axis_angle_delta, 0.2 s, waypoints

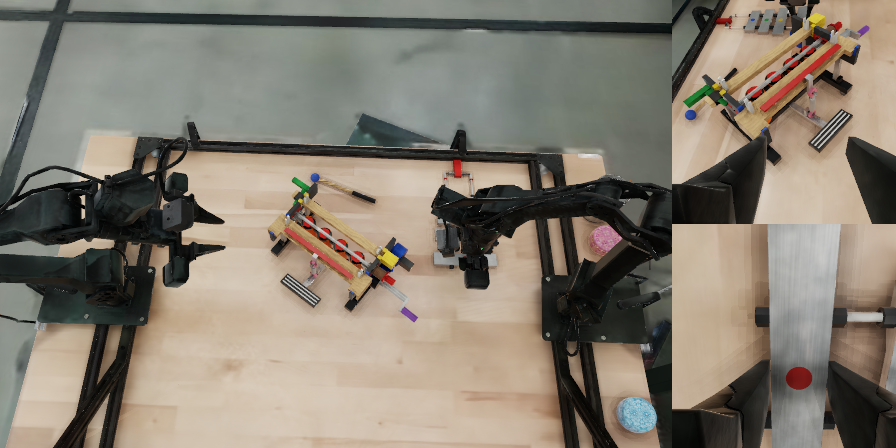R 111 -257 16, -1 0 -100, 100 1 -1, 28. L 47 229 244, 16 -79 -59, -99 -14 -8, 42. Camera -305 29 1070, 42 0 -91, 3 -100 2

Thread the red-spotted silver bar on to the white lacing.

right position: 0.9 -0.1 0.0; rotation: -0.39 -0.88 0.27 0.4; gripper: 0.0
left position: 0.0 0.0 0.0; rotation: 0.28 0.84 -0.46 0.1; gripper: 4.2
